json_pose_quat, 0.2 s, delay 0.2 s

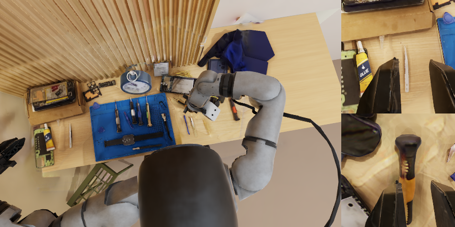R 222 -85 37, 0 2 -100, -77 64 1, 20. L 175 447 204, 65 -19 -74, -12 -98 14, 20. Camera 105 17 704, 16 -3 -99, -16 -99 0
{"right": {"position": [0.222, -0.085, 0.037], "rotation": [0.004, -0.424, 0.906, 0.007], "gripper": 0.020}, "left": {"position": [0.175, 0.447, 0.204], "rotation": [0.090, 0.931, -0.033, 0.352], "gripper": 0.020}}

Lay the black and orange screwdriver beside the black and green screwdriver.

{"right": {"position": [0.222, -0.090, 0.015], "rotation": [0.002, -0.424, 0.906, -0.002], "gripper": 0.016}, "left": {"position": [0.176, 0.447, 0.204], "rotation": [0.091, 0.931, -0.033, 0.352]}}
